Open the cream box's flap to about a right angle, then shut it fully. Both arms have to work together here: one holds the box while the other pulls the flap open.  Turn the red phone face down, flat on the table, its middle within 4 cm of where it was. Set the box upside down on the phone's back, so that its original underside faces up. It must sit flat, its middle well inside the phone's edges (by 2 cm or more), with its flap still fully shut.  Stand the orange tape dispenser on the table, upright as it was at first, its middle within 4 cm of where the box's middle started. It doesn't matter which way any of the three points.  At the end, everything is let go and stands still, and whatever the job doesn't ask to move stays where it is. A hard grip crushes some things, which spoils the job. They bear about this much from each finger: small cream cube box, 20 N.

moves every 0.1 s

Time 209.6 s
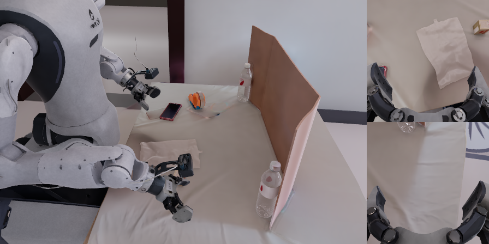C535 R510666381582558500501498400127e381627383 L474658508576561475471497404126e360587552

R499502507498496502460
R497503513497493505460
R495506528493484510461
R494508539489477513480
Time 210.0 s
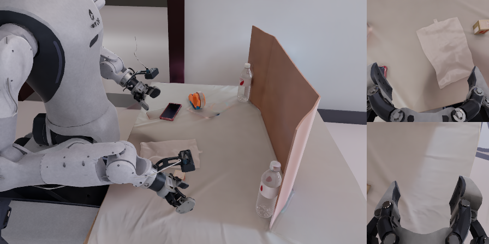C535 R508669389574567508518492402080e384627380 L474658508576561475471497404126e360587552

R494508545488474514492
R494508547488474515500
R493509547488474516500
R494510548488473516500
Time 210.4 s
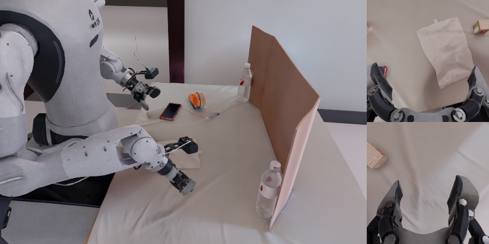C535 R504674408549585518556485419076e398627377 L474658508576561475471497404126e360587552

R494512548488473515500
R494513548488473516500
R494516547488474516500
R495517545488474515500e552488521
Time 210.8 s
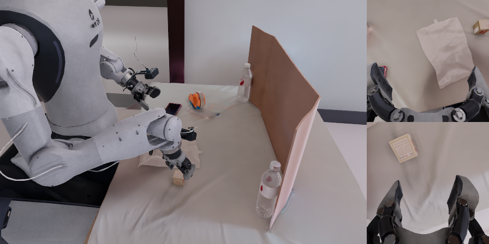C535 R501680427520597517586491449076e417625384 L474658508576561475471497404126e360587552

R495515538490478513500e546485517
R497512528491482510500
R498508518494488507500
R498505512496493504500e521488503
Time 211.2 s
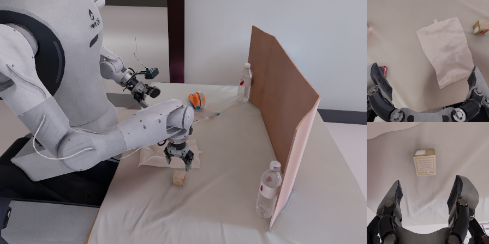C535 R499685439503599510595500470076e431620390 L474658508576561475471497404126e360587552

R500503503497497501500
hold
hold
hold
hold
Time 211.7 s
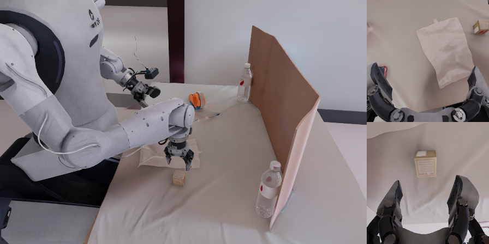C535 R500685439503600509596500472076e434619390 L474658508576561475471497404126e360587552

R500513503500497500486
R500523507500495501486
R498522507500496502491
R499518504e510493499
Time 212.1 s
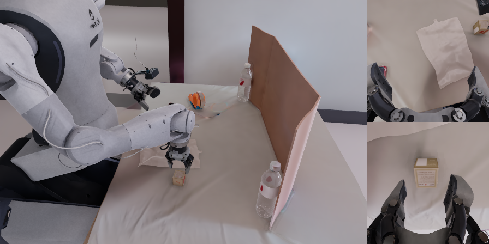C535 R500693441502600510597501476062e435618392 L474658508576561475471497404126e360587552

R500516502500499500500e510493496
R501514497
R500509499
R499507501
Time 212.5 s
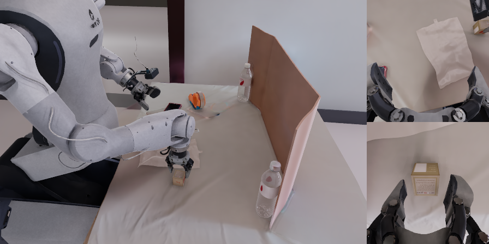C535 R500697441502600509597500477062e437617391 L474658508576561475471497404126e360587552

R499507502
R499508502e505496500
R499507502e506495499
R501507499
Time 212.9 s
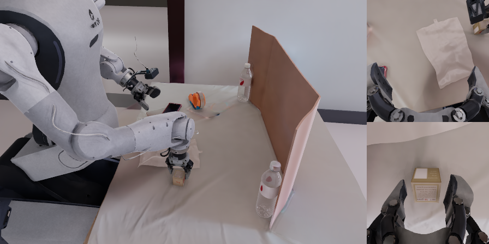C535 R500701442502600509597500477062e438615391 L474658508576561475471497404126e360587552

R500507498
R499503500
R499500502
R499500502
R499500502
R499500502
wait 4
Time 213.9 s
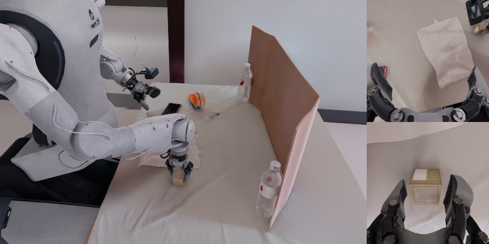C535 R500702441502600509597500477062e438615392 L474658508576561475471497404126e360587552

R500500500500499500495
R500500500500499500495
R501500500500500500491
R501499500500500500491
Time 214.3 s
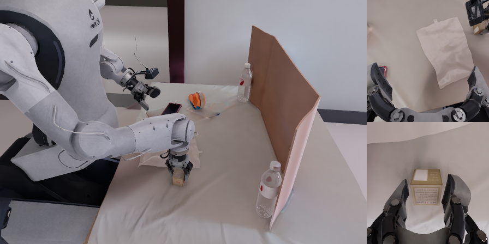C535 R499702441501600509597501477054e439615392 L474658508576561475471497404126e360587552

R501499500500500500491
R501500500500500500491
R500500500500500500491
R500500500500500500491
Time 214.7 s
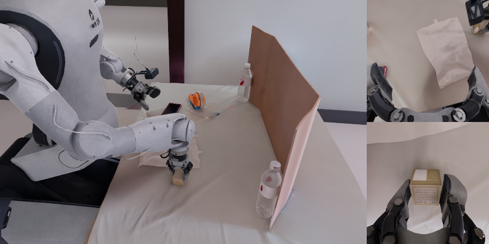C535 R500702441502600509597501477046e439615392 L474658508576561475471497404126e360587552

R500500500500500500495
R500500500500500500495
R500500500500500500495
R500500500500500500506
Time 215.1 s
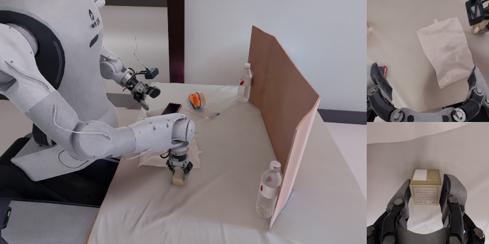C535 R500702441502600509597500477045e439615392 L474658508576561475471497404126e360587552

hold
hold
R500491501501502501500 L500500500500500500460
R501482503502504502500 L500500500500500500460
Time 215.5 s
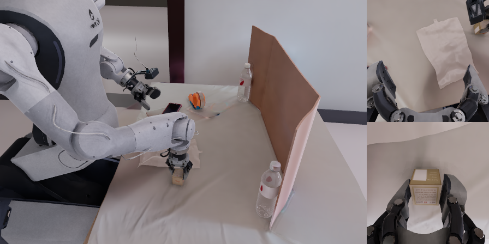C535 R499700442500600510597502476045e439615391 L474658508576561475471497404105e360587552

R503469509506512504500 L500500500500500500460
R504460513510519506500 L500500500500500500462
R506467515513523508500 L502500499502502499474
R505479515514526509500e502497494 L504500497503504497488
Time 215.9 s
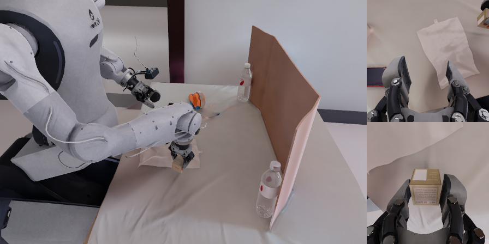C535 R500687448495596526585518451045e438615390 L475658507576560475469499405059e361588553

R503487515514527510500e501498494 L507501494506509494500
R505489512513525510500 L510502491509513492500
R505491514514526510500 L512503490510515491500
R504493515514527511500 L513502489510516490500
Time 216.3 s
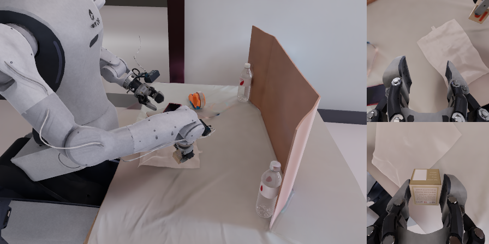C535 R502682453495590544561537430045e437616389 L478658504578555469456513411058e365590557

R502493516514526511500 L513503490511516490500
R503492517514526510500e486509497 L513502490511515490500
R503492517514527510500e483510497 L513502490511515490500
R503494513513526510500 L513502489511516490500
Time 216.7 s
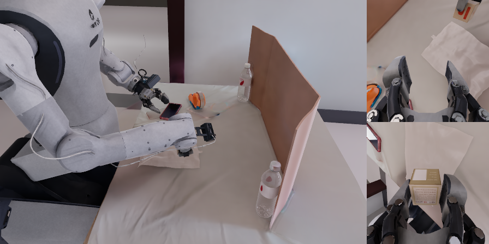C535 R504679461505577564520562424045e430621389 L484659500577548459439537429058e375593563

R502493514514526510500 L514503489511516490500
R502492516515527511500 L514503490511515490500
R502492517515526511500 L514503489510515491500
R502493516515526510500 L514503488510516491500
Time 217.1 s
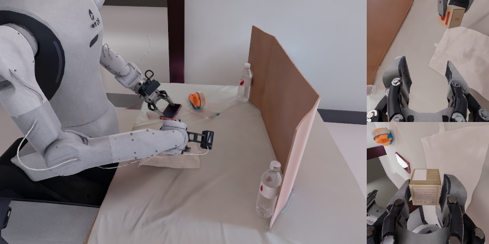C535 R506676467522564573482576438045e419626394 L490660495573544449432555451058e385596567

R502492516515527510500 L515504488511516490500
R501492516515527511500 L515505488511515490500
R502492516515526511500 L517508485511515490500
R502493515514525510500 L519510482511515490500
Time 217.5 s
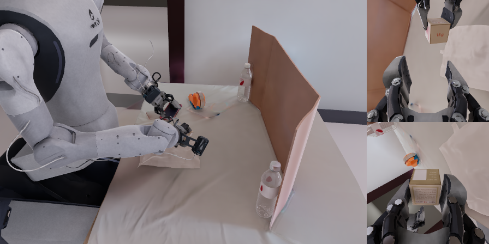C535 R508672473542554573452582468045e406630407 L496662490568543440434571477058e395600568

R501494512512521509500 L517510483509513492500
R500495510510518508500 L515509485507510494500
R501497506507512505500 L511507489504507496500
R499498504505507503500 L507504492502504497500
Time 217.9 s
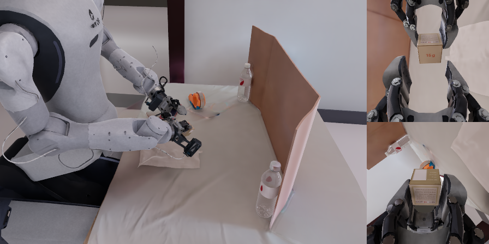C535 R508671477553549569440579490045e399629418 L501665485563543435438578491058e404603567

R501500500502504501500 L503503496
L500501498
hold
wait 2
L502502496500500500495
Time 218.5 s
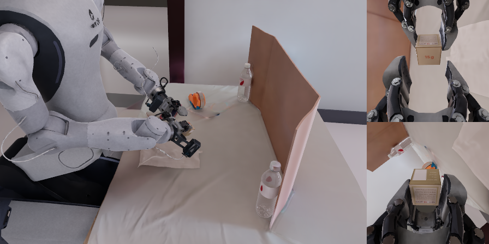C535 R508671477555548568440579492045e398628419 L502666484563542435439579492058e405604566

L504504494500500500495
L505504495
L503503498
L502502497
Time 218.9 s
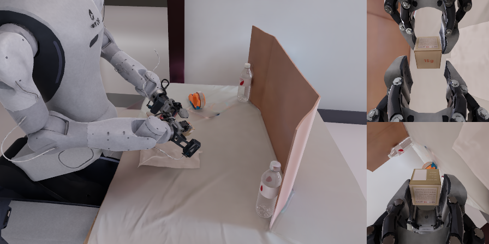C535 R508671477555548568440579492045e398628419 L503667482563542435439579492054e406605565

L503503496
L504503496
L504503496
L502502497
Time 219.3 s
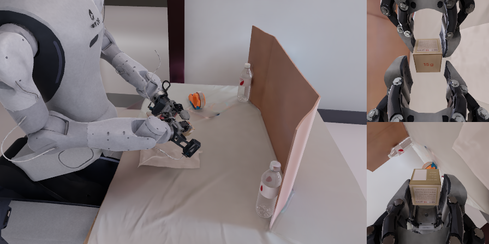C535 R508671477555548568440579492045e398628419 L504668481563542435439579492054e407607563

L501501498
hold
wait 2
L500500499500500499495
L500500499500500499495
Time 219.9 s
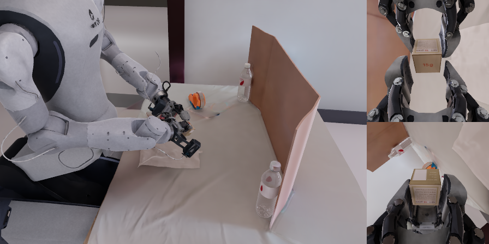C535 R509671477555548568440579492045e398628419 L505669481563542435439579493051e407607563

L500500499499500500495
L500499500499500500495
L500499500500500500495
L500498499500500500495
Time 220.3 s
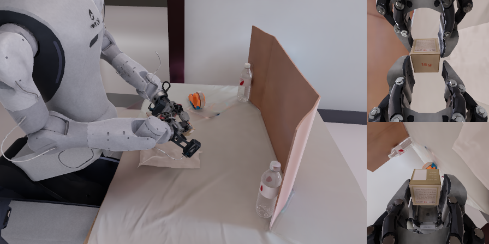C535 R509671477555548568440579492045e398628419 L504669481563543435439579493046e407607563

L501498499500500499495
L500498500499500499495
L500499500499500500495
L500500499500500500495
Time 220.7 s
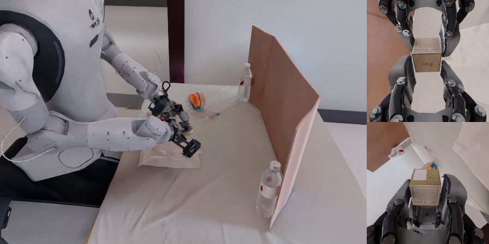C535 R509671477555548568440579492045e398628419 L505669481563542435439579492041e407607563

L500500499500500500495
L500500499500500500495
L500500499500500500495
L500500499500500500495
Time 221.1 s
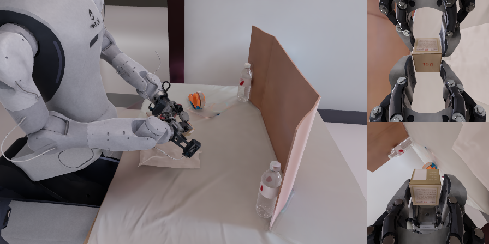C535 R509671477555549568440579492045e398628419 L505669481563542435439579492040e407607563

L500500499500500500509
hold
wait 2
L498500500
L496501501
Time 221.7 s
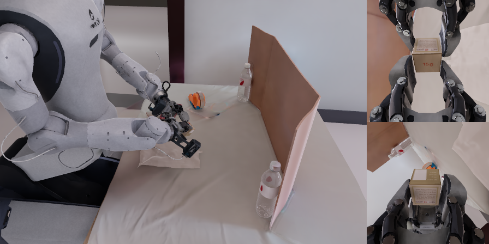C535 R509671477555548568440579492045e398628419 L505669481564542435439579492041e407607563

L495500502
L494500503
L492500504
L491500505
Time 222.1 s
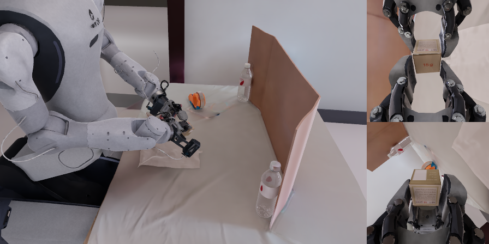C535 R508671477554548569439579492045e398628419 L503667481564541435440579492040e405606564

R501499498 L492501508
R501499498 L492502509
R501499498 L491503510
L490504511
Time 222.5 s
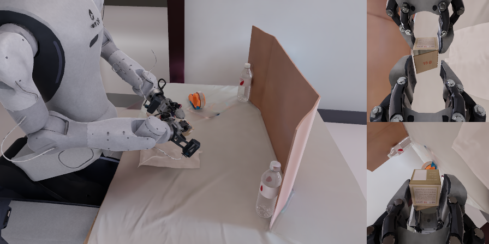C535 R508671477554548568439579492045e397628419 L500667483564541434440580491040e404604566

L489505510
L489506510
L488507510
L488508509
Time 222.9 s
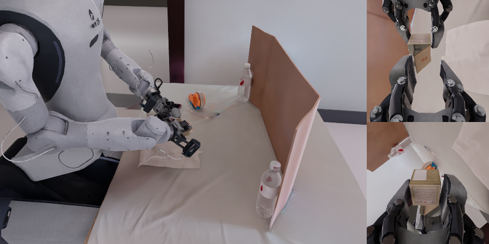C535 R508671477555548568440579492045e397628419 L496667485563541434440579491040e401602568

L490509508
L493508506
L495507506
L495508505
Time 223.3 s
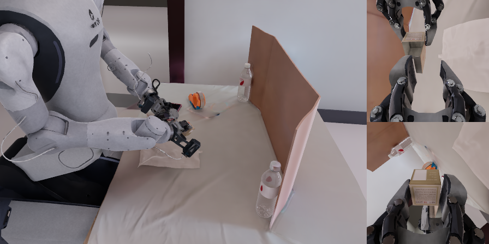C535 R508670477555548568440579492045e397628419 L493669486563541434440579491040e399601568

L495508504
L496508504
L496507503
L495507503
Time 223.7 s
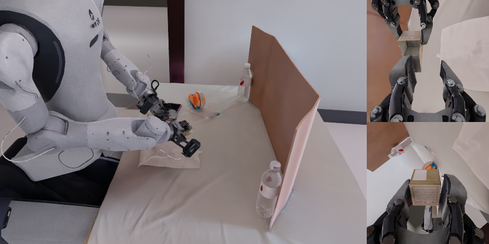C535 R508670477555548568440579492045e397628419 L492670487563541435440579491040e399601568

L495507503
L497507503
L498505503
L499504503
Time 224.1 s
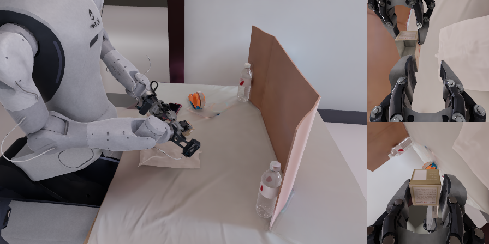C535 R508670477555548568440579492045e397628419 L491671487563541435440579492040e399601568

L499504503
L499503503
L499503503
L499503502
L500502502
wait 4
L504495502
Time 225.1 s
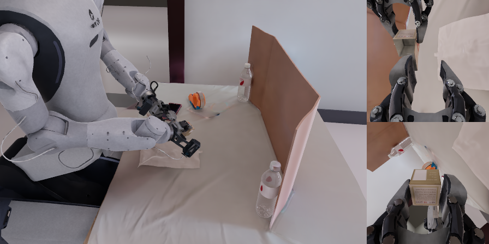C535 R508671477555548568440579492045e397628419 L491672487563542435439579492040e399601568

L508489503
L515484502
L518483500
L518483499
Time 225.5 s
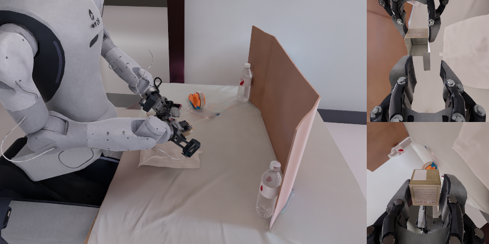C535 R508671477555548568440579492045e397628419 L495668488563543435439579492040e400600569

L516484499
L514487499
L514488499
L515490497
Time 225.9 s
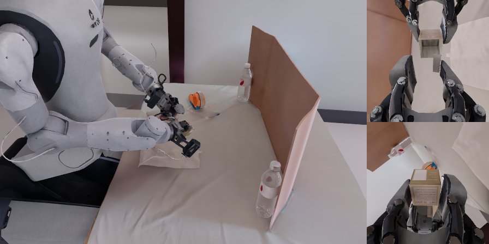C535 R508671477555548568440579492045e397628419 L500663487563543435439579492040e403601569

L515491495
L510494496
L508497496
L508499495
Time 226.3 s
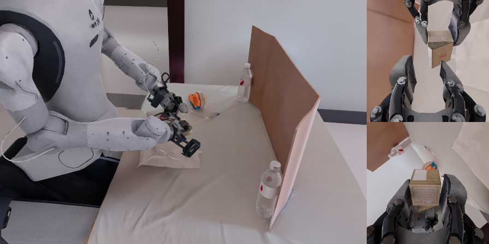C535 R508671477555548568440579492045e397628419 L504661486563542435439579493040e405602569

L509498494
L506498496
L505499497
L505500496
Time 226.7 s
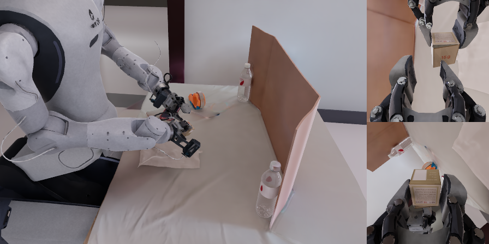C535 R508671477555548568440579492045e397628419 L506661485563542435439579492040e407603567

L505500495
L504501495
L504501495
L502501497
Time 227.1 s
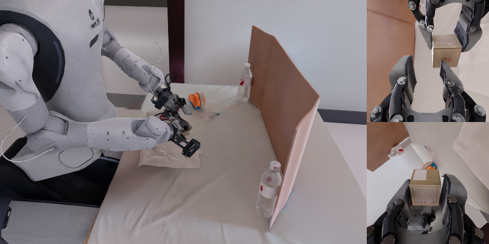C535 R508671477555548568440579492045e397628419 L508662483563542435439579492040e408604566

L501499498
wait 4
L501500498
L502500498
L502500498
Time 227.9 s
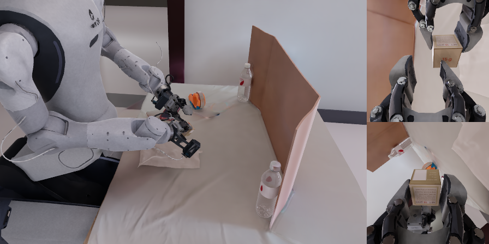C535 R508671476555549568440579492045e397628419 L508662483563542435439579492040e408605566

hold
R500499502
R500499502
R499499502
R499499502
R499499502
R499499502
R499499502 L494495506500500499540
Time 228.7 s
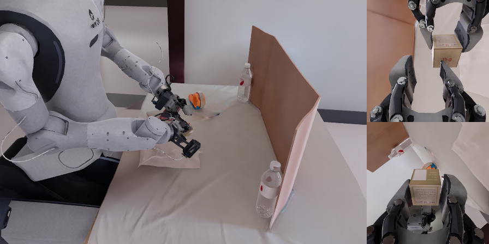C535 R508671476555549568440579492045e398629419 L508662483563542435440579492046e407604566

R499499502 L488492511500500499540
R500501499498496499500 L481493526498491503540
R500502496496492497500 L478493538496481506529
R500505489491485493500 L481498539496475509517
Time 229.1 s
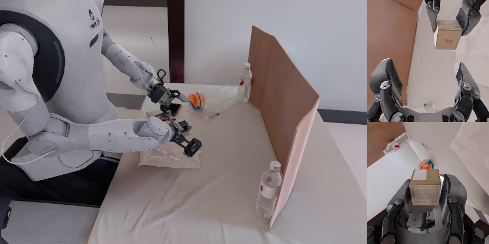C535 R508671477551549570441580487045e399629416 L503659492571542443439577481093e399600570

R498507486488479491500 L487502535495471510507
R499508482485475490500 L491502531494470509500
R500508482485474489500e536495459 L492504531494470509500
R501507482485474488500 L493503531494470509500
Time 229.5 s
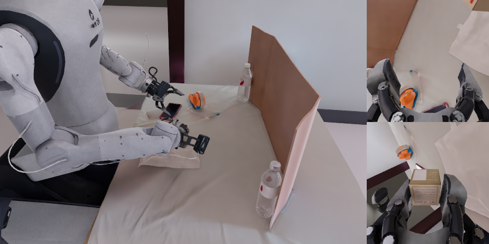C535 R505674471530558576467581451045e412629399 L499660508583551478446565446099e384601561

R500509481485474489500 L493503531493470509500
R500508482485474489500 L494503531493470509500
R500508481485474489500 L494503531494470509500
R499508482485474489500 L494502531494470509500
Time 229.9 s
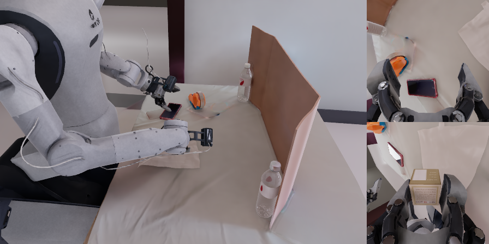C535 R504677465513568572498573431045e424624391 L496662519579561506464554424099e377605551

R500508481485475489500 L495502530494470508500
R500508481485474489500 L496504531493469507500
R500508481485474489500 L496506531492469506500
R500507482485474489500 L496511531492469503500
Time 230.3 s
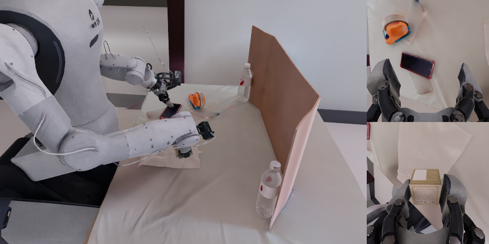C535 R502680458499581558536554424045e434618387 L493664532562572531496543410099e379611536

R499507482486474489500 L496514532491469502500
R500507482486475489500 L494519532490470500500
R499509481485475489500 L495521533491469498500
R499509482485474490500e516485494 L493524532491469498500
